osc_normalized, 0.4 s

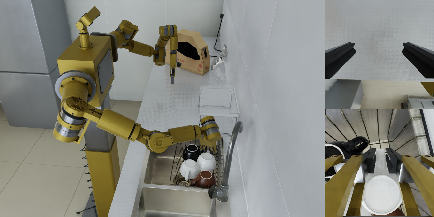R 593 -90 -21, 10 44 -89, 98 -22 0, 19. L 347 500 89, -1 3 -100, 1 -100 -3, 91. Camera 465 -1313 1093, -9 82 -56, 99 10 0

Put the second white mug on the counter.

[-0.101, 0.042, 0.544, -0.002, 0.003, 0.003, 1.00, 0.000, 0.000, 0.000, 0.000, 0.000, 0.000, -1.00]
